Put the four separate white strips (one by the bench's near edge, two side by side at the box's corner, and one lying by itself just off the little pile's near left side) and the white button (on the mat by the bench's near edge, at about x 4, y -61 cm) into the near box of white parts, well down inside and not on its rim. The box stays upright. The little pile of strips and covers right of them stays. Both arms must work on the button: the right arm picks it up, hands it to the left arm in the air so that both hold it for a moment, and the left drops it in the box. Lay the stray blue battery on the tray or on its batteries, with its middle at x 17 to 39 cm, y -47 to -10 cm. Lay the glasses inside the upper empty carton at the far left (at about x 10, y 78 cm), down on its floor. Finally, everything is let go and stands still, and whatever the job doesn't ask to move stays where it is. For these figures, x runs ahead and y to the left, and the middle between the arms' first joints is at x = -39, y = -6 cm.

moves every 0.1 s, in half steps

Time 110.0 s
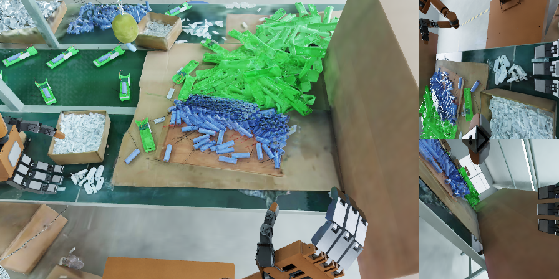C556 R554682312502534594400499502114e549682222 L369688368595524519497568427115e336560316

L496500504502506502500e516494497
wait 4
L502502498
L504502498
L504502498
L504502498
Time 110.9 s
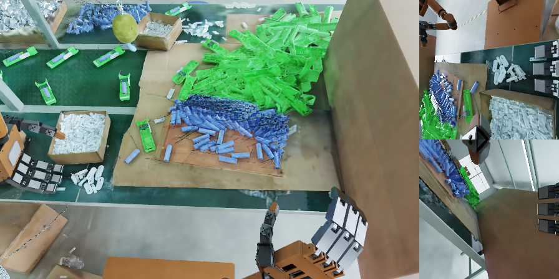C556 R554682312502534594400499502114e549682222 L369688368595525517495568427115e339559315

L504502498
L504502500
L504502500
L504502498
L502504498
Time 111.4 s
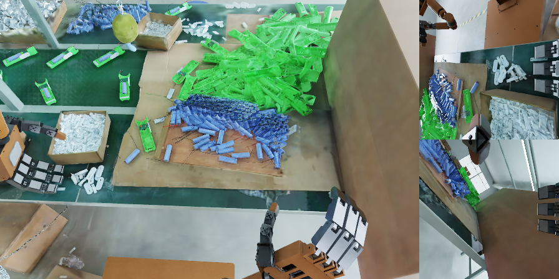C556 R554682312502534594400499502114e549682222 L369689367595525518495568427115e339559315

L502504500
L502504500
L502504500
L502504498
L502504498
